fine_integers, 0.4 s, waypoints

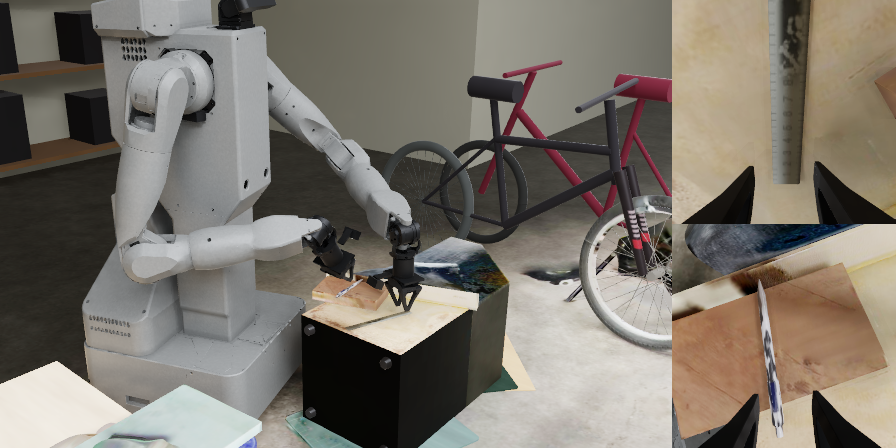R 367 65 91, 17 57 -81, 93 -36 -5, 32. L 534 68 31, 1 0 -100, -77 63 -1, 37. Camera 984 -1645 908, -33 88 -34, 94 35 0
36748,6514,9097,-22077,-14877,-6774,3241,53360,6798,3121,-13408,28324,-52,3672

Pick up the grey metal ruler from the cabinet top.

37215,-2084,9075,-22548,-12789,-9320,3946,52948,6380,1635,-13260,28434,-100,3142
